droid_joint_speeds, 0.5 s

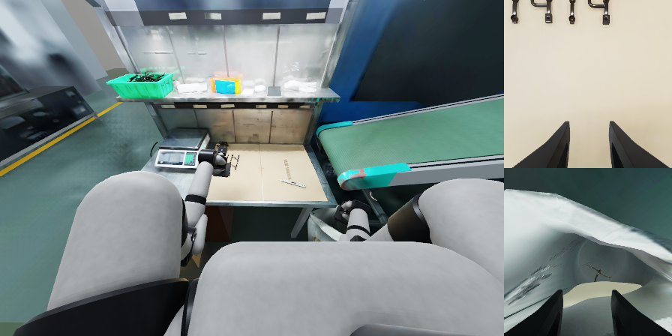R joints 2 3 36 -72 1 51 -2, 419 -430 -104, 27 -21 -94, -59 -80 0, 36. L joints -5 14 -2 -106 15 76 0, 579 214 109, 50 -6 -87, -12 -99 0, 29. Torso joints 687. Base. Camera 65 60 661, 71 1 -71, 0 -100 -1

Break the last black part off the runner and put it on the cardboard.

[0.36, -0.10, -0.04, -0.84, 0.00, 0.31, -0.03, 0.60, 0.00, 0.00, 0.00, 0.00, 0.00, 0.00, 0.00, 0.67, 0.000, 0.000, 0.000, 0.000]
